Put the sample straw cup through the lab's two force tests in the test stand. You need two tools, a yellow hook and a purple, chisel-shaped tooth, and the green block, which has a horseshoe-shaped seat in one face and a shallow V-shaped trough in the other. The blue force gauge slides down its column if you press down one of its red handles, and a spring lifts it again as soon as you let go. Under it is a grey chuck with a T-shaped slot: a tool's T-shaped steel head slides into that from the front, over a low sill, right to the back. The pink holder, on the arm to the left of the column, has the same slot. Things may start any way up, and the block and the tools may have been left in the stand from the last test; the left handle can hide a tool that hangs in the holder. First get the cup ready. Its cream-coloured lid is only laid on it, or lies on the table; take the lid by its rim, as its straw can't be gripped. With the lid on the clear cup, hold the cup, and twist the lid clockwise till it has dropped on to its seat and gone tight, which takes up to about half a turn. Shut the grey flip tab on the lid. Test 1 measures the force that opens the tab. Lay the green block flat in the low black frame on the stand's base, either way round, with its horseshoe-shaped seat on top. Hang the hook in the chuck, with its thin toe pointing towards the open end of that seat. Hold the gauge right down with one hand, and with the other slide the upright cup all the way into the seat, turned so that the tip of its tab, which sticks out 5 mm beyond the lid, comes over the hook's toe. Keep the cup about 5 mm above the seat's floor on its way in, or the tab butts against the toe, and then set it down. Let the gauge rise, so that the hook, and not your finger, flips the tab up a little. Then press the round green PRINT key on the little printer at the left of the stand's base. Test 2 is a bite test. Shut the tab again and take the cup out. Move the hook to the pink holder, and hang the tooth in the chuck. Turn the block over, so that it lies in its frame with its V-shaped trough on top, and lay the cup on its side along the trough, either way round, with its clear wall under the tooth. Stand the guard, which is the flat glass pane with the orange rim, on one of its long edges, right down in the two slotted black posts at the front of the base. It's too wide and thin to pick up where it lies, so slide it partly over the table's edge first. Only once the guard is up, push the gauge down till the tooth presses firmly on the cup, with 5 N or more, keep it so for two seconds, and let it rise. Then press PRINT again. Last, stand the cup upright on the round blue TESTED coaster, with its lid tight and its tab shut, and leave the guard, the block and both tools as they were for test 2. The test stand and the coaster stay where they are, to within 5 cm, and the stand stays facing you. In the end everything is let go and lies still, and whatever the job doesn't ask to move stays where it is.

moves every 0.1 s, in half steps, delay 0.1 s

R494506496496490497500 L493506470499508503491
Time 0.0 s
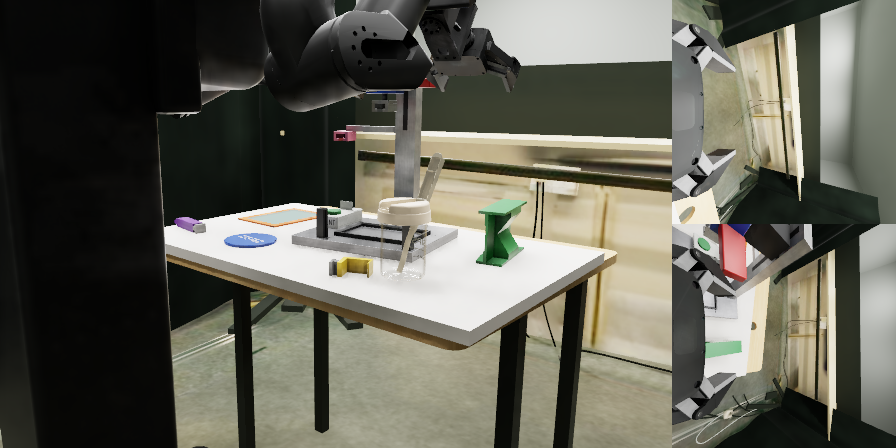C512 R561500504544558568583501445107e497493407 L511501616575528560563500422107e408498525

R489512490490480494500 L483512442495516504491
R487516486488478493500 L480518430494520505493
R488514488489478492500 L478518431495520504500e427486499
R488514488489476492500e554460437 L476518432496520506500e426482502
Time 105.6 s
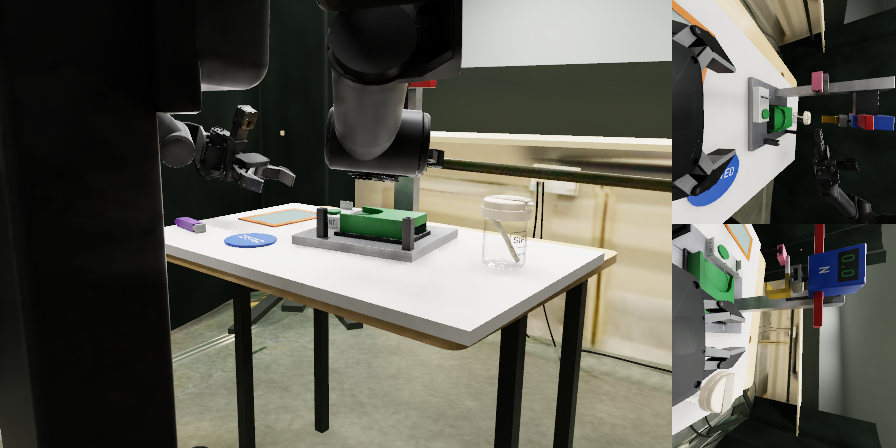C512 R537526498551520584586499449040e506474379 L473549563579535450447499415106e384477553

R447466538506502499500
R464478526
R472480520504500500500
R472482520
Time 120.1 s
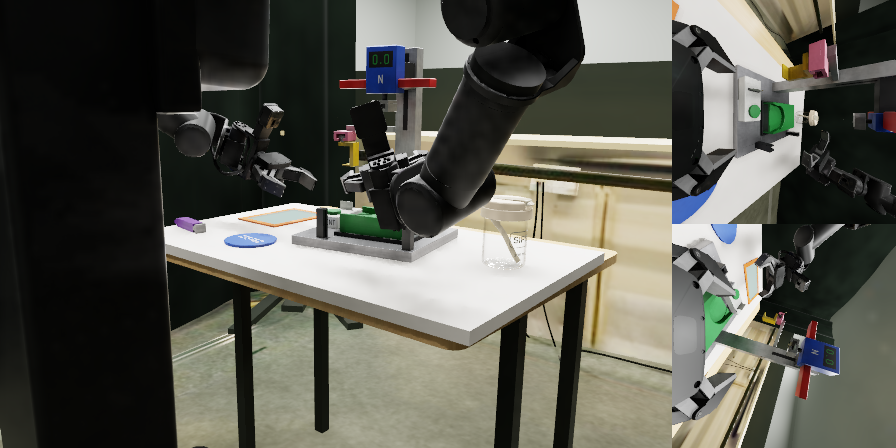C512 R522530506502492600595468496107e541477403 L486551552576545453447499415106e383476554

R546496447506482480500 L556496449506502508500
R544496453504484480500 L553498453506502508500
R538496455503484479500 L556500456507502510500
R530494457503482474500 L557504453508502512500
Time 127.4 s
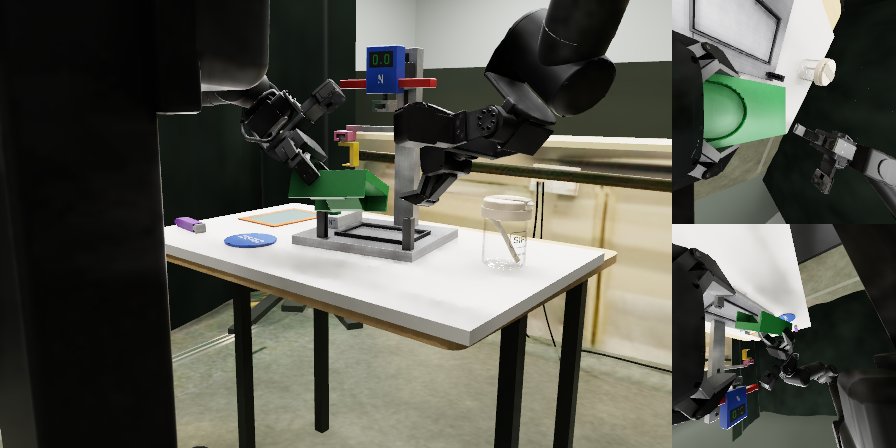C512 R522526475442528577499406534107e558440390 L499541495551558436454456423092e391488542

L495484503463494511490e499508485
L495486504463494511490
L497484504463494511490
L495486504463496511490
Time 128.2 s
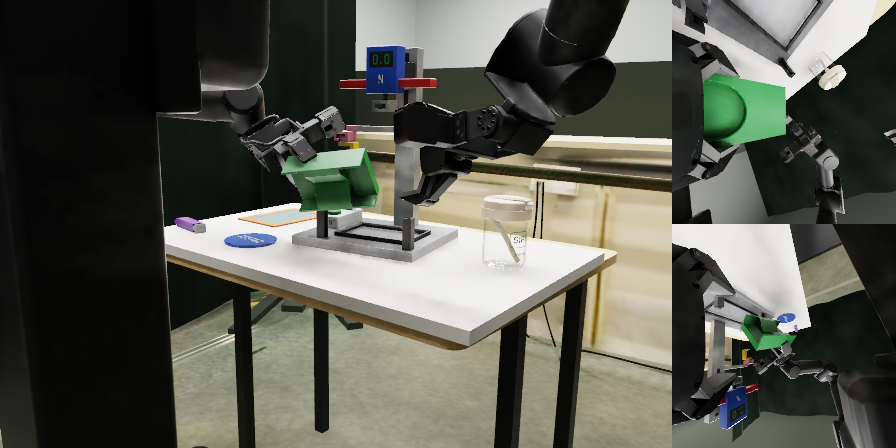C512 R522526475442528577499406534107e558440390 L495537497548528417470416454092e393490540

L495484504463496511490
L498482505463494511490
L496482506463494511490
R480500518 L496482506463496511490
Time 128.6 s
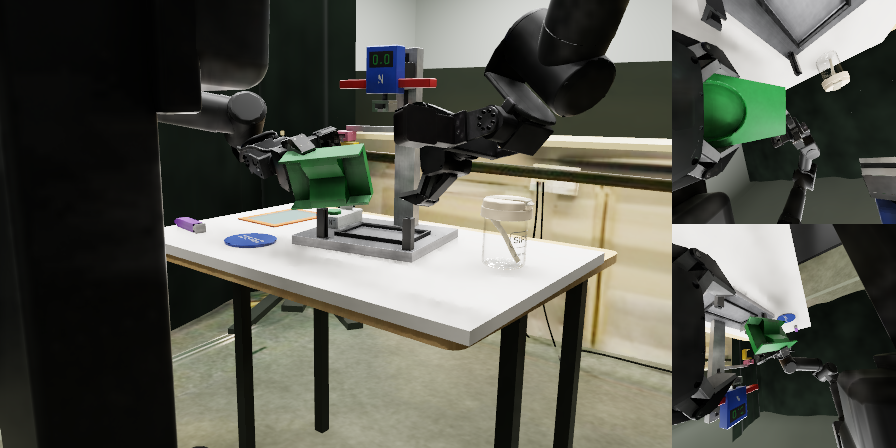C512 R522526475442528577499406534107e558440390 L493535498549510414480405477092e395491539

R460500537 L496484506463496511490
R447494547 L499482507463494511490
R447496547 L496482506463494511490
R452496543503498501500 L498482505464496508490
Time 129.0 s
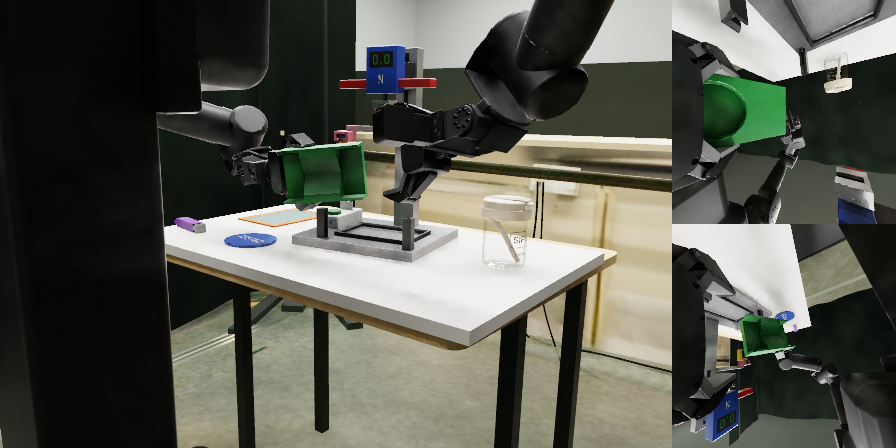C512 R515526482443529576498406535107e557444390 L491533499552493415490401502092e398492538

R457496536 L498484505470496507490
R467498529 L500486504477496507490
R481498516 L501488502486498502490
R485498514 L503488501487498502490
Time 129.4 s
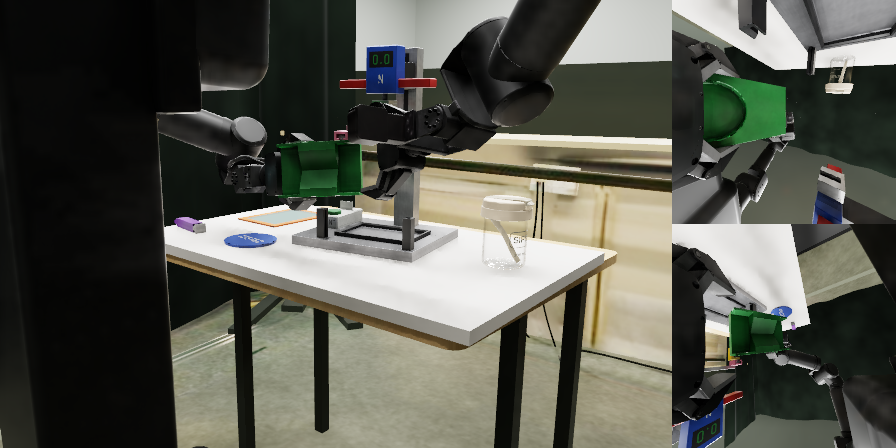C512 R508526488442529576498406534107e556449391 L490532500555482418495402519092e400493537

R483500515 L503486501485498501490
R481496516 L501488502486498502490
R486498513 L501490502487498502490
R487498510 L503490501489498501490
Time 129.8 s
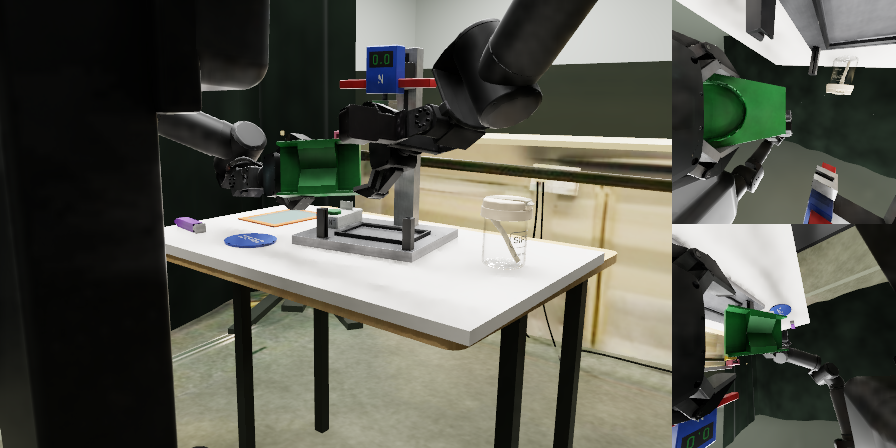C512 R505526491442529576498406534107e555451392 L490531500556477421498404527092e401493537

R487498510 L503488501491500500490
R487500510 L503488501491500500490
R487500510 L503488501489498501490
R490498507 L502488499491498500490
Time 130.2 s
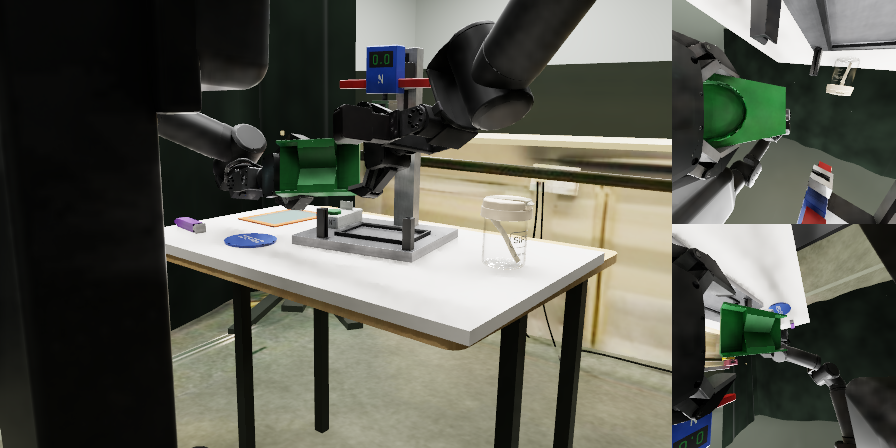C512 R503526493442529576498406534107e555453392 L490531501557474422499405531092e401493536

R495498504 L502490499
L503492501
L503492501
L504490498
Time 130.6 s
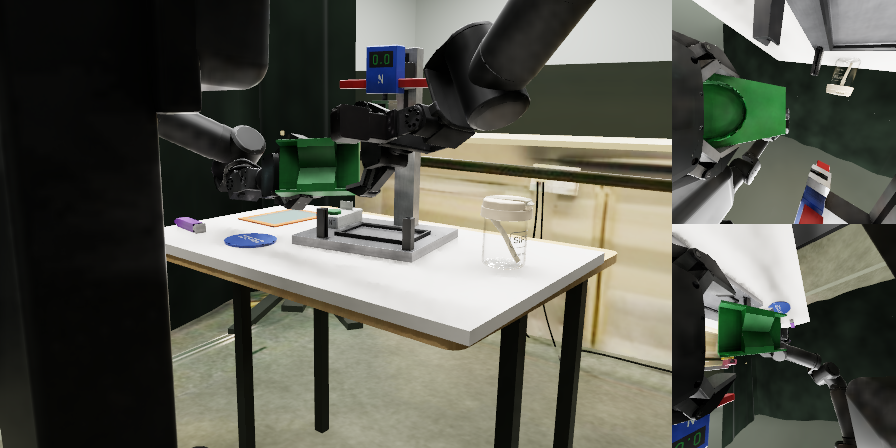C512 R502526493442528576498406534107e554453393 L489530501557473423500406533092e401494536

L504490498
L504490498
L504490498
L504490498
L504490498
L502492499
L500496500
hold
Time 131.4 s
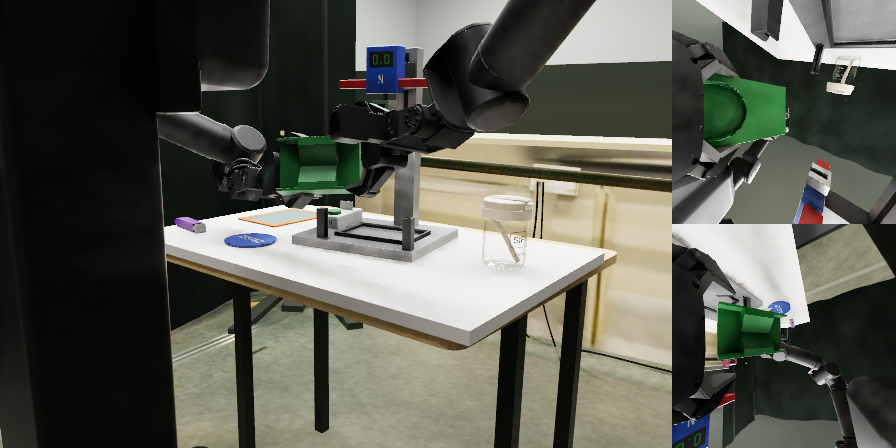C512 R502526493442528576498406534107e554454393 L490530501557472423499406534092e401494536

hold
hold
R495506503
R493512508502498504500
R494510510
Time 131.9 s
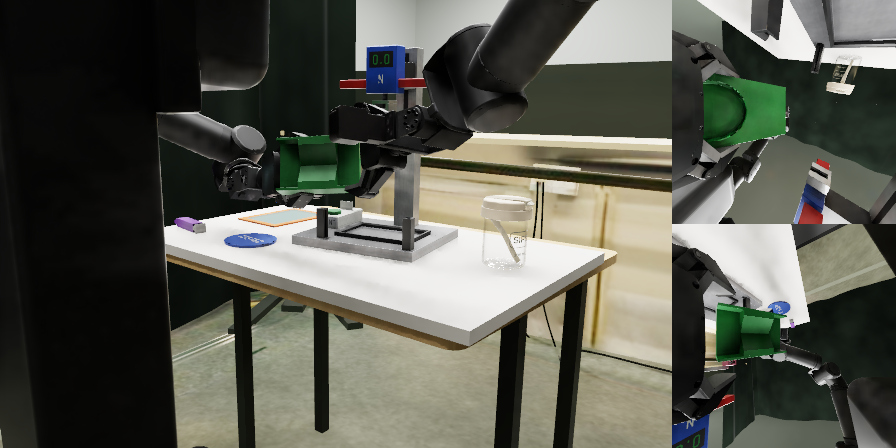C512 R502526494441528576499406534107e554454393 L490529501557471423499406534092e401494536

R496508511
R486510518
R480510523
R483506524
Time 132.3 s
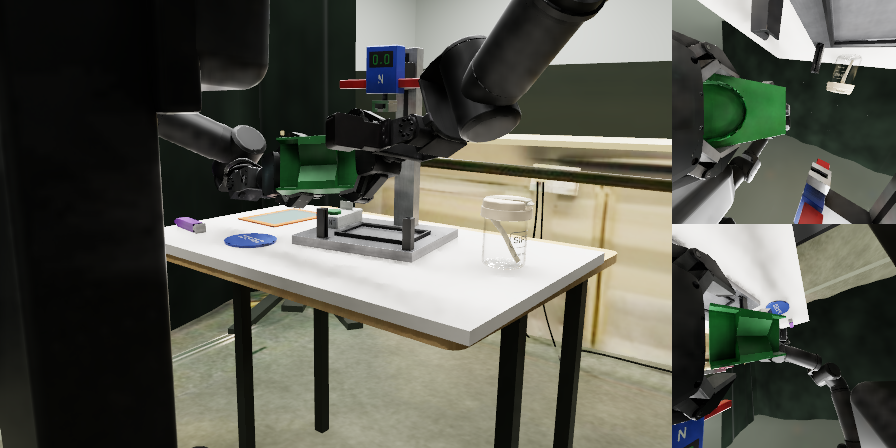C512 R499528497440527576500406533107e553459395 L490529501557471423499406534092e401494536

R488506521
R491506518
R493506514
R495504513
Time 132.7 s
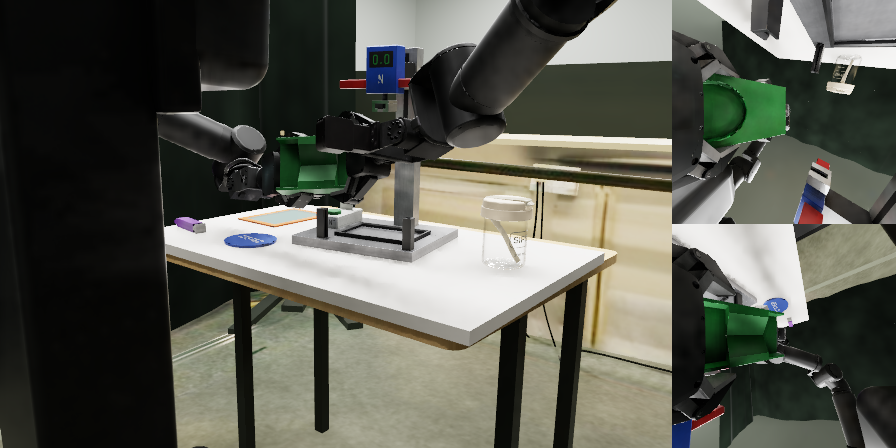C512 R496529500440527576500406533107e551463397 L490529501557471423499406534092e401494536

R495504513
R494504512
R497504508
R499504507502500499472
